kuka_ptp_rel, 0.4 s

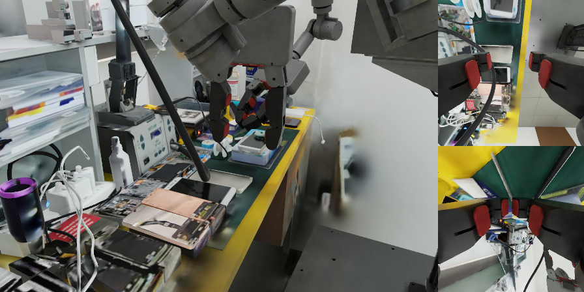R joints 11 81 71 102 99 65 2, 450 -190 24, 30 68 -67, -92 40 0, 14. L joints -152 -97 158 -111 -70 122 -25, 290 155 132, -1 0 -100, -100 -8 1, 106. Camera -9 860 438, 43 -81 -39, -88 -47 0

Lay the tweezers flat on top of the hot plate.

R: PTP_REL {A1 0.20, A2 0.42, A3 0.39, A4 0.79, A5 0.94, A6 -0.57, A7 -0.87}
R: GRIP(20.6)
L: GRIP(105.6)
